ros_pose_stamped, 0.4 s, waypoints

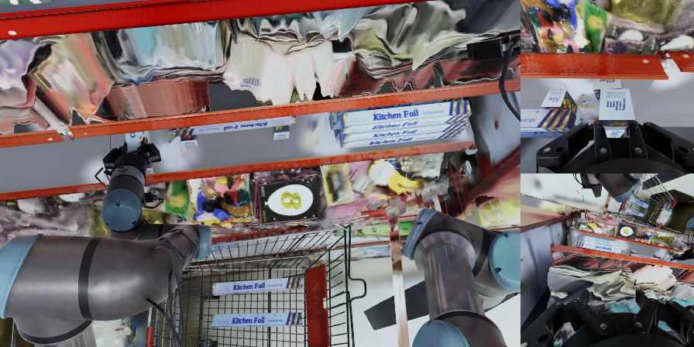R 321 -391 543, 53 -2 -85, 14 99 7, 87. L 671 214 53, 75 -24 -62, 31 95 0, 38. Camera 58 162 1226, 32 -16 -94, -45 -89 0
right_pose: {position: {x: 0.3212, y: -0.3914, z: 0.5427}, orientation: {x: 0.075, y: 0.958, z: 0.014, w: 0.277}}
right_gripper: {position: 0.0873}
left_pose: {position: {x: 0.6712, y: 0.2138, z: 0.0528}, orientation: {x: 0.138, y: 0.888, z: -0.069, w: 0.433}}
left_gripper: {position: 0.0381}

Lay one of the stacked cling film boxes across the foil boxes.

right_pose: {position: {x: 0.3212, y: -0.3914, z: 0.5427}, orientation: {x: 0.075, y: 0.958, z: 0.014, w: 0.278}}
right_gripper: {position: 0.0874}
left_pose: {position: {x: 0.6681, y: 0.2147, z: 0.0766}, orientation: {x: 0.138, y: 0.889, z: -0.069, w: 0.432}}
left_gripper: {position: 0.0000}
